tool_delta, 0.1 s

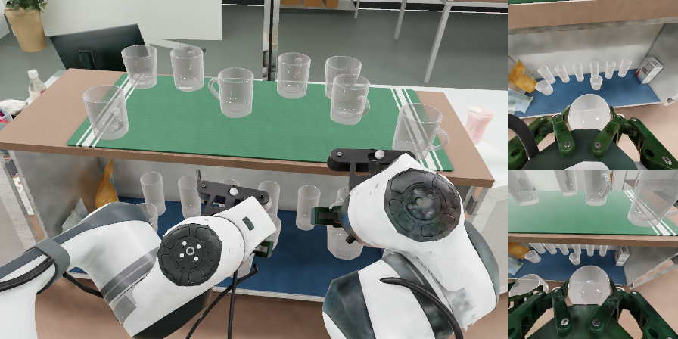R 179 508 522, 4 72 70, 100 -2 -4, 79. L -19 596 548, 14 71 69, 98 1 -21, 80. Camera 903, 1 61 79, 100 -2 0

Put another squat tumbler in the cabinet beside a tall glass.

R479498519501503501459 L495496525501502498460
